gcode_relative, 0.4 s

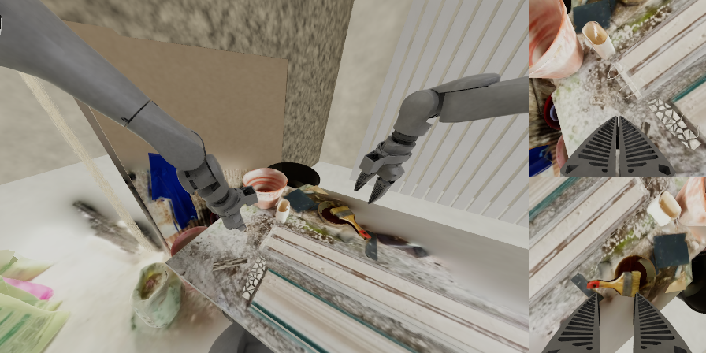R 510 -370 255, 17 0 -99, 93 34 16, 60. L 443 106 143, 31 -17 -94, -87 -43 -21, 1. Base. Camera 45 26 638, 84 -1 -54, 0 -100 1

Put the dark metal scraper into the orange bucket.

T2 G91 G1 X-8.7 Y2.2 Z-16.8 A1.6 B2.7 C-2.1 S18.4
